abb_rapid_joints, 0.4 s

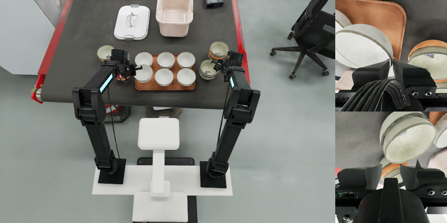R joints -11 125 91 -12 -13 20, 568 -316 109, 68 8 -73, 29 89 36, 34. L joints -3 120 92 -29 10 -11, 521 188 107, 49 -21 -85, -3 97 -26, 6. Camera -42 -40 937, 36 2 -93, 4 -100 -1
T_ROB_R: MoveAbsJ [-10.7,124.7,91.3,-12.4,-12.6,20.1], vmax, fine, tool0;
T_ROB_R: g_MoveTo 34.4;
T_ROB_L: MoveAbsJ [-2.7,120.2,92.4,-29.5,9.5,-11.2], vmax, fine, tool0;
T_ROB_L: g_MoveTo 6.1;

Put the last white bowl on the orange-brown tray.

T_ROB_R: MoveAbsJ [-10.7,124.9,91.4,-12.9,-12.6,20.0], vmax, fine, tool0;
T_ROB_R: g_MoveTo 36.1;
T_ROB_L: MoveAbsJ [-2.7,119.7,92.4,-28.9,9.4,-11.5], vmax, fine, tool0;
T_ROB_L: g_MoveTo 0.0;
